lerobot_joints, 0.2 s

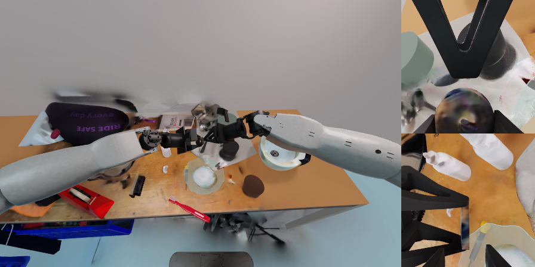R joints -66 -49 80 112 -130 -31 -25, 535 25 196, 22 74 -64, 40 -66 -63, 28. L joints 64 63 -86 -114 34 7 20, 543 69 169, 35 -79 -50, -89 -11 -45, 40. Torso joints -398. Base. Head 0 48. Camera 157 58 656, 66 0 -75, 0 -100 0
{"right_j1.pos": -65.5, "right_j2.pos": -49.4, "right_j3.pos": 79.6, "right_j4.pos": 112.0, "right_j5.pos": -129.7, "right_j6.pos": -31.0, "right_j7.pos": -25.3, "right_grip.pos": 31, "left_j1.pos": 64.1, "left_j2.pos": 62.5, "left_j3.pos": -86.1, "left_j4.pos": -113.5, "left_j5.pos": 33.6, "left_j6.pos": 7.3, "left_j7.pos": 20.0, "left_grip.pos": 45, "t1.pos": -398.4, "forward.pos": 0.0, "left.pos": 0.0, "turn_left.pos": 0.0, "pan.pos": 0.0, "tilt.pos": 48.5}

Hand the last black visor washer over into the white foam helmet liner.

{"right_j1.pos": -62.9, "right_j2.pos": -47.5, "right_j3.pos": 76.8, "right_j4.pos": 110.8, "right_j5.pos": -128.2, "right_j6.pos": -31.5, "right_j7.pos": -26.3, "right_grip.pos": 32, "left_j1.pos": 64.1, "left_j2.pos": 62.5, "left_j3.pos": -86.1, "left_j4.pos": -113.5, "left_j5.pos": 33.6, "left_j6.pos": 7.3, "left_j7.pos": 20.0, "left_grip.pos": 33, "t1.pos": -398.4, "forward.pos": 0.0, "left.pos": 0.0, "turn_left.pos": 0.0, "pan.pos": 0.0, "tilt.pos": 48.5}
